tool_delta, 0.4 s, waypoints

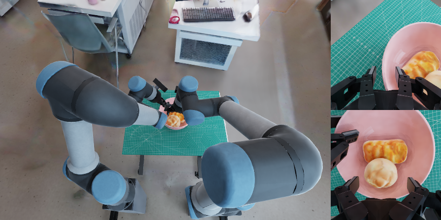R 81 872 477, -10 100 2, 97 10 -22, 85. L 15 914 587, 47 86 19, 59 -15 -79, 36. Camera 1002, 2 86 51, 100 -2 0

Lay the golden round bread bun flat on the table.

R500500500500500500499 L502499513500500500499
